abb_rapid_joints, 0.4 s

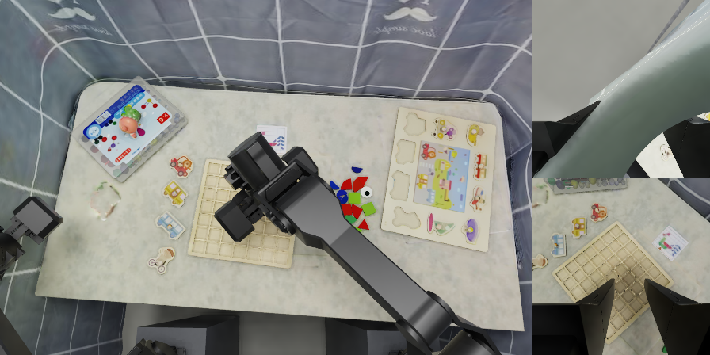R joints 42 101 84 -47 0 0, 320 56 140, 34 30 -89, 66 -75 0, 34. L joints 48 82 73 -62 0 0, 209 465 167, 23 26 -94, 75 -67 0, 60. Camera 123 18 851, 30 3 -95, 1 -100 -3
T_ROB_R: MoveAbsJ [42.1,100.6,84.4,-46.8,0.4,0.2], vmax, fine, tool0;
T_ROB_R: g_MoveTo 33.7;
T_ROB_L: MoveAbsJ [48.2,81.5,73.4,-61.6,0.0,0.0], vmax, fine, tool0;
T_ROB_L: g_MoveTo 59.8;

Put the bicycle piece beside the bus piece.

T_ROB_R: MoveAbsJ [21.6,79.5,68.9,-50.9,0.2,-0.2], vmax, fine, tool0;
T_ROB_R: g_MoveTo 34.4;
T_ROB_L: g_MoveTo 60.1;
